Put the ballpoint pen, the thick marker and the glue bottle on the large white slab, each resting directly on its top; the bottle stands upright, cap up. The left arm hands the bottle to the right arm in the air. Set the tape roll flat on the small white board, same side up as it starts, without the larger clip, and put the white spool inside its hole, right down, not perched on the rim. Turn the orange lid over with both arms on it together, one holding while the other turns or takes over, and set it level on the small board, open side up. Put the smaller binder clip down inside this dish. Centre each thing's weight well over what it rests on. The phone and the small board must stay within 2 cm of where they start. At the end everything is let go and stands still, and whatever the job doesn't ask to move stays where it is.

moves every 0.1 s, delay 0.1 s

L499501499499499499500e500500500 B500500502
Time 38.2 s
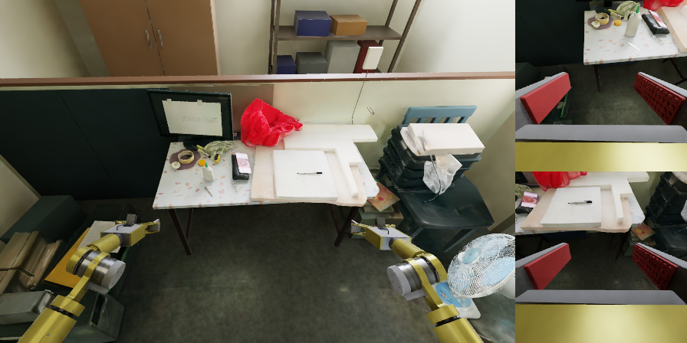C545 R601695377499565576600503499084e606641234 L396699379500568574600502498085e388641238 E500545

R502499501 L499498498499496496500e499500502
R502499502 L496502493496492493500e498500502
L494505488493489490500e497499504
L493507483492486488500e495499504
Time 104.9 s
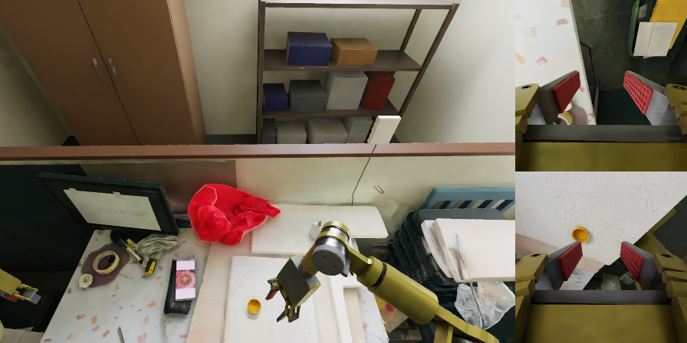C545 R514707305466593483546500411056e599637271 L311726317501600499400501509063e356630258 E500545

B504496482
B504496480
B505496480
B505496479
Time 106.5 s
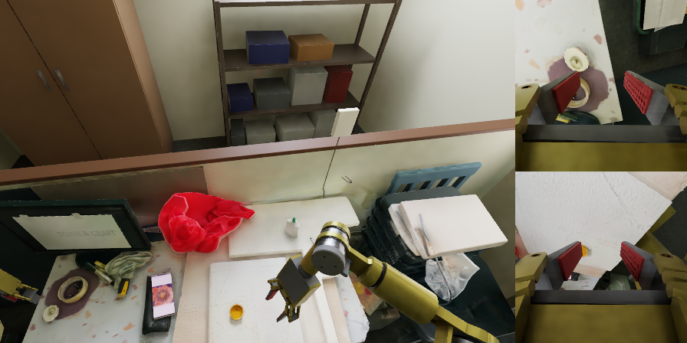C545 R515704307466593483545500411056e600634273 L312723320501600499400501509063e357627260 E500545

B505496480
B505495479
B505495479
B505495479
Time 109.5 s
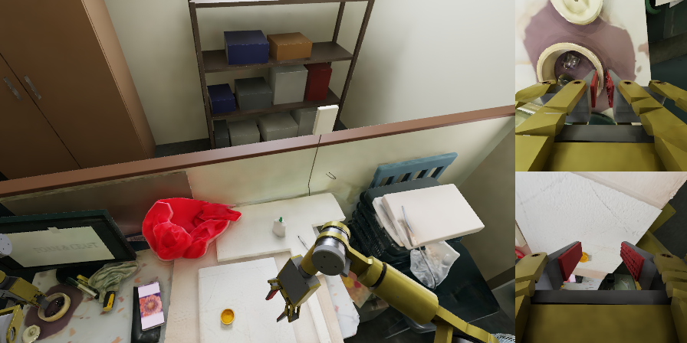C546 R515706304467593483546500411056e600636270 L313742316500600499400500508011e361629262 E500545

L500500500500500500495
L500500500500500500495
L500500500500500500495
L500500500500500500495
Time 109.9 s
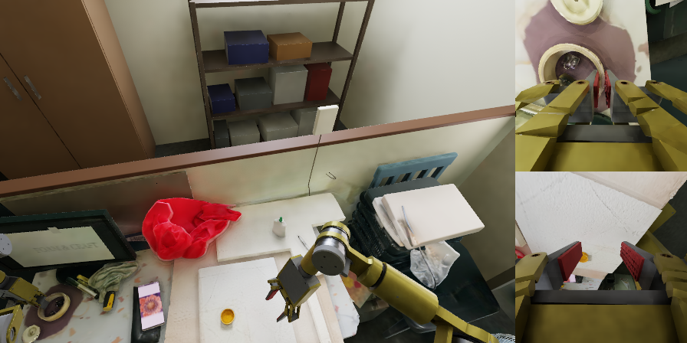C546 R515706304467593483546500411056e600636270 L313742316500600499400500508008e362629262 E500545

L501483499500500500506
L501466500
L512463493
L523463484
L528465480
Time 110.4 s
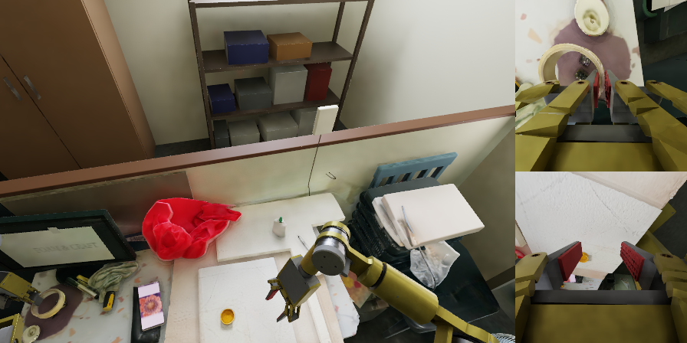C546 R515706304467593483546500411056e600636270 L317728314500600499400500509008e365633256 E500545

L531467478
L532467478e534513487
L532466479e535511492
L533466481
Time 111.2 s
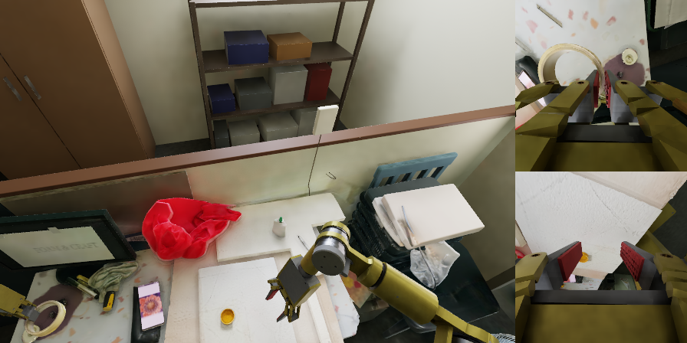C546 R515706304467593483546500411056e600636270 L340702297500600500400500509008e385641244 E500545

hold
hold
hold
L502501502500502499500e500500501
L510505509500507498500e501500503
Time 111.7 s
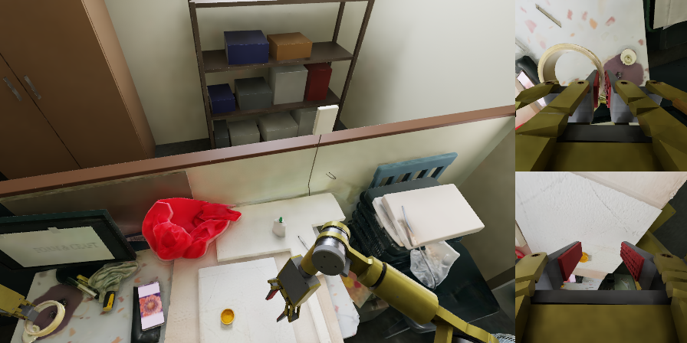C546 R515706304467593483546500411056e600636270 L340702297500600500400500509008e386641245 E500545

L520509517500513498500e504500505
L531513524499519497500e505500508
L542516530499524496500e506500511
L551517534500529496500e508500512
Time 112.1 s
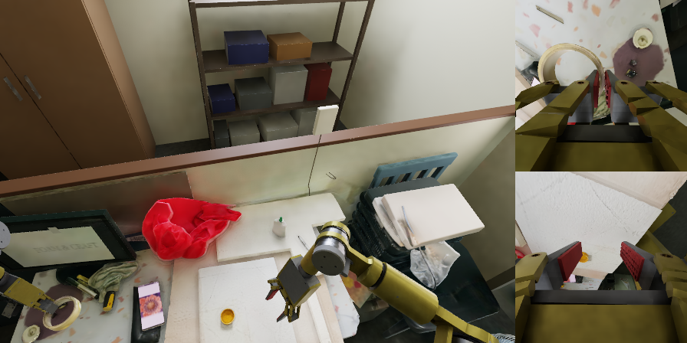C546 R515706304467593483546500411056e600636270 L351706305504600498406504533008e388641248 E500545

L560518536500534495500e510500514
L570518535501537495500e511499517
L577516534502540495500e513499517
L582515529501543495500e513497520
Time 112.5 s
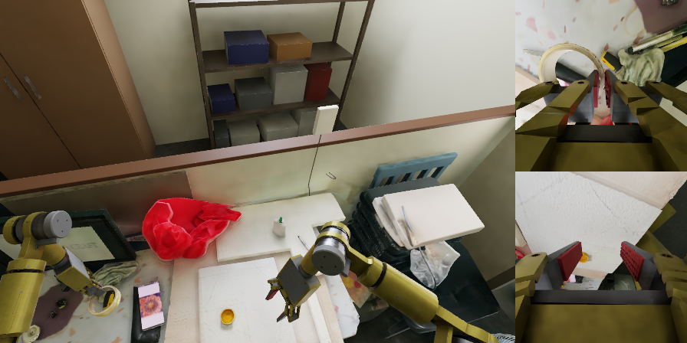C546 R515706304467593483546500411056e600636270 L379715320509599495437510577008e392641254 E500545

L585512524502544496500e515497521
L587510519503545497500e517496520
L586508513503546497500e518495520
L583506507504546498500e518494520
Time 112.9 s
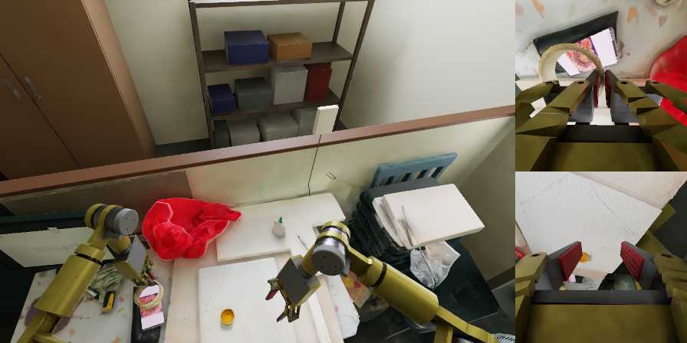C546 R515706304467593483546500411056e600636270 L416720329511599491502509600008e399640262 E500545

L578504502505544499500e519494517
L572503497505542499500e519493517
L565502494505540500500e519492516
L556502493505538502500e519492515
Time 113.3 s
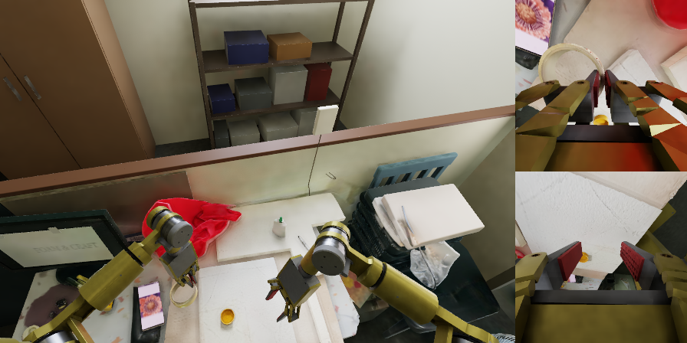C546 R515706304467593483546500411056e600636270 L449723328507599491564502577008e407637269 E500545

L548501492505535502500e518492514
L541501492504530502500e515492511
L532501494504525502500e514493510
L524500496504521502500e510495507
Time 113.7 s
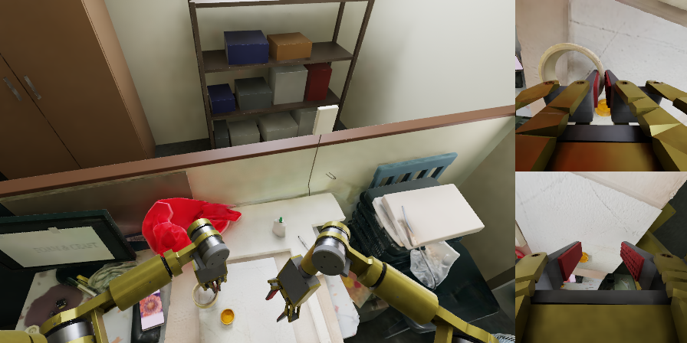C546 R515706304467593483546500411056e600636270 L469724324501600496593500536008e414634274 E500545

L516500496502515502500e508496505
L509500499501508501500e505497503
L504500500e501500500
hold
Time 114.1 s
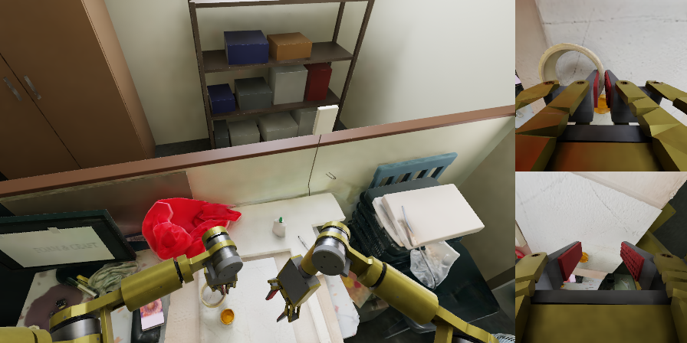C546 R515706304467593483546500411056e600636270 L475724323499600498598501518008e417633276 E500545

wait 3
L500502505
L499505509
L499506509
L499507507
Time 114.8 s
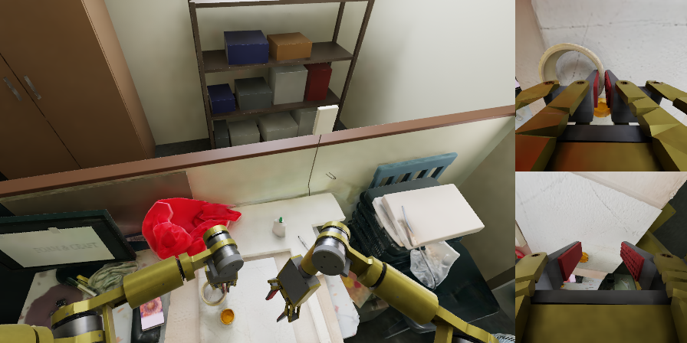C546 R515706304467593483546500411056e600636270 L475725325499600499598501517008e418632277 E500545

L500508504
L500509502
L499507501
L499505500
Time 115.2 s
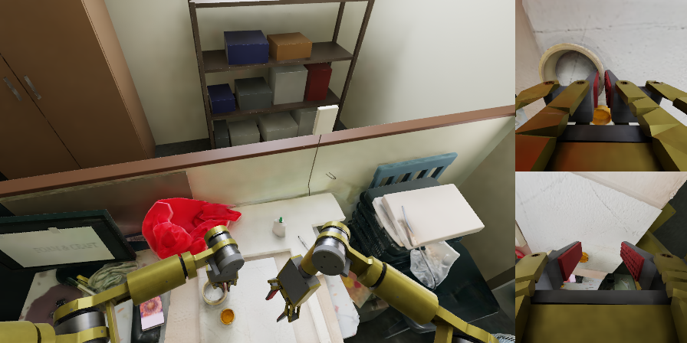C546 R515706304467593483546500411056e600636270 L475729326499600499598501517008e419631278 E500545

L500502500500500500515
L500500500500500500515
L500500500500500500512
hold
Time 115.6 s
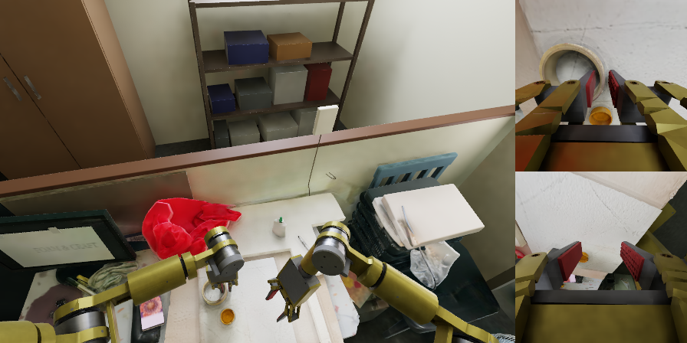C546 R515706304467593483546500411056e600636270 L475730326499600499598501517020e419631278 E500545

hold
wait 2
L499483500
L498467499
L484464497501500499516
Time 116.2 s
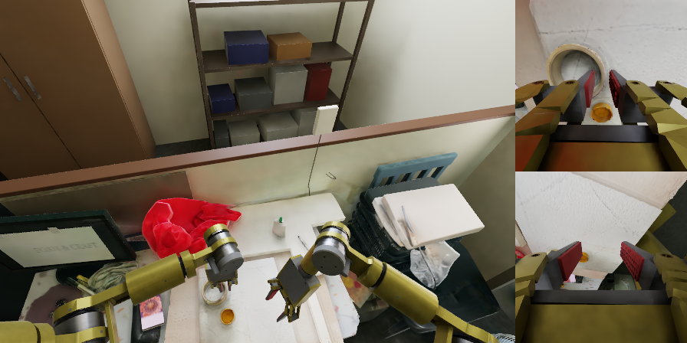C546 R515706304467593483546500411056e600636270 L475725326499600498599501517021e417631278 E500545

L470464495501500499516
L463467493500500500526
L463467494500500500517
L464467494500499500525
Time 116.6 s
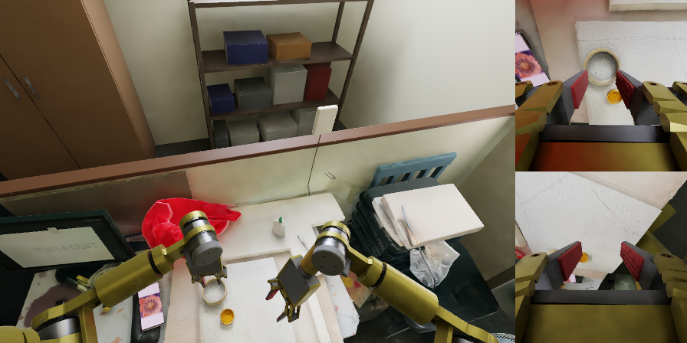C546 R515706304467593483546500411056e600636270 L463708324500600499599500517045e407634276 E500545

L464467494500499500517
L479482496500500500511
L496497500
hold
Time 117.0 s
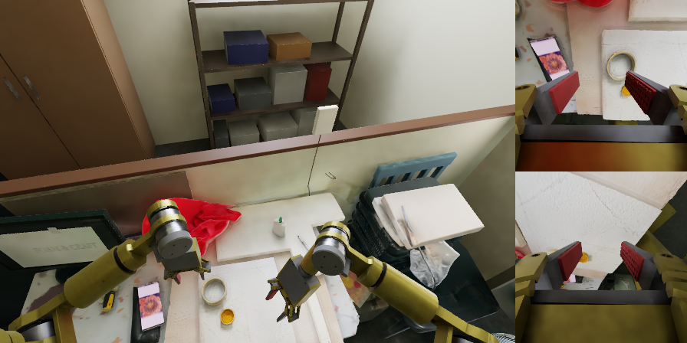C546 R515706304467593483546500411056e600636270 L450698323499600499598501518065e399635275 E500545

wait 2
L498501500e498501499
L492504502499498499500e496502497
L484509504498495499500e494503494
L476513504497493499500e491504491
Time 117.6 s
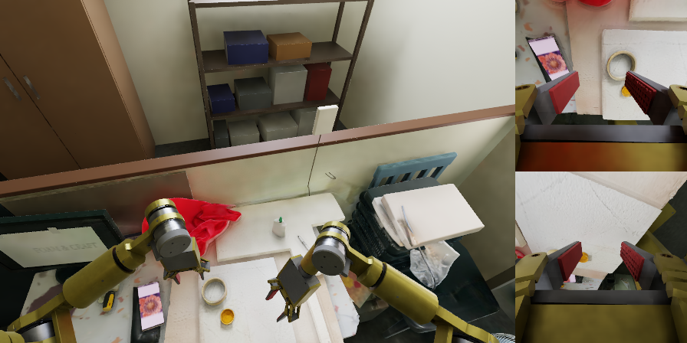C546 R515706304467593483546500411056e600636270 L449699323501600498598500520065e398636274 E500545

L469517505497491498500e489504489
L461520505496489498500e487505486
L453523503496487499500e486505485
L446525501496485499500e484505482
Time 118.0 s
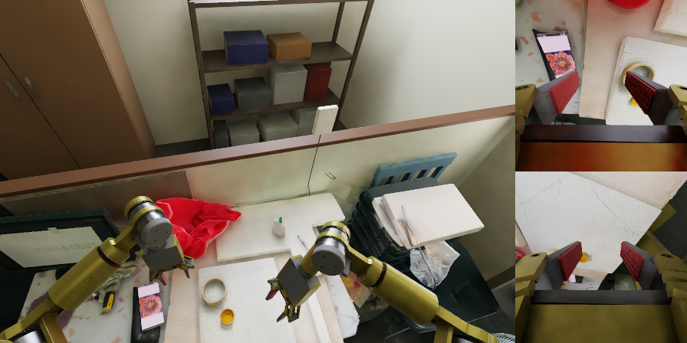C546 R515706304467593483546500411056e600636270 L434707326504600493594499534065e393637269 E500545

L439526497496485498500e483505480
L432526494497484498500e482504477
L427525489498483499500e483503476
L422524485498482500500e484503476
